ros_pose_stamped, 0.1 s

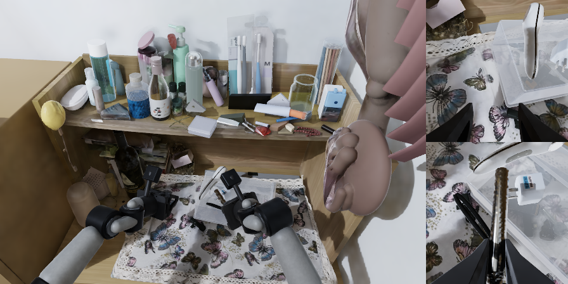R 500 -8 147, 55 38 -75, 57 -82 1, 15. L 536 172 135, 72 -45 -53, -39 -89 21, 40. Camera 29 19 803, 76 4 -65, 7 -100 2
right_pose: {position: {x: 0.5002, y: -0.0081, z: 0.1475}, orientation: {x: -0.891, y: -0.282, z: -0.340, w: 0.105}}
right_gripper: {position: 0.0146}
left_pose: {position: {x: 0.5361, y: 0.1721, z: 0.1346}, orientation: {x: 0.864, y: -0.129, z: 0.448, w: 0.191}}
left_gripper: {position: 0.0402}

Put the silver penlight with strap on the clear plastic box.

right_pose: {position: {x: 0.5321, y: -0.0163, z: 0.1681}, orientation: {x: -0.902, y: -0.228, z: -0.355, w: 0.088}}
right_gripper: {position: 0.0000}
left_gripper: {position: 0.0403}
